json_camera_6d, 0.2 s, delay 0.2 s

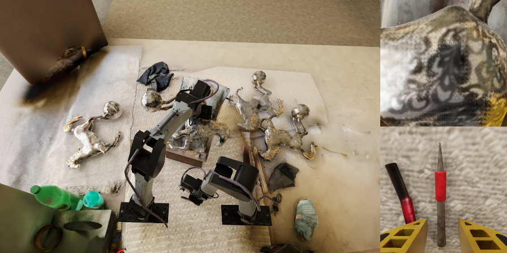R 30 343 1045, -16 42 89, 52 -74 44, 30. L 29 -65 978, 11 6 99, 99 11 -12, 86. Camera 1095, 2 -49 -87
{"right": {"position": [0.030, 0.343, 1.045], "rotation": [-0.840, -0.533, 0.097, 0.517, -0.736, 0.437], "gripper": 0.030}, "left": {"position": [0.029, -0.065, 0.978], "rotation": [0.115, -0.992, 0.052, 0.987, 0.108, -0.120], "gripper": 0.086}}

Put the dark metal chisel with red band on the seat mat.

{"right": {"position": [0.029, 0.343, 1.046], "rotation": [-0.841, -0.531, 0.099, 0.515, -0.733, 0.444], "gripper": 0.030}, "left": {"position": [0.023, -0.052, 0.979], "rotation": [0.110, -0.992, 0.065, 0.989, 0.103, -0.106], "gripper": 0.045}}
